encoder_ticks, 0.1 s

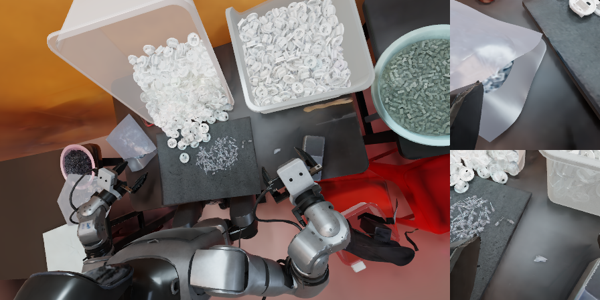R joints 22 -39 -70 -47 27 75 73, 164 -285 185, 73 30 -61, 35 -94 -4, 80. L joints 10 37 20 -46 -13 64 -44, 223 172 65, 60 -46 -66, -57 -82 5, 80. Camera 181 -269 696, 7 20 -98, -20 -96 -21
2297,1601,1247,1508,2352,2898,2873,80,2163,2464,2270,1522,1901,2774,1544,80

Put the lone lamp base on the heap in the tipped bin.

2297,1601,1247,1508,2352,2898,2873,80,2126,2448,2095,1526,1918,2741,1647,80
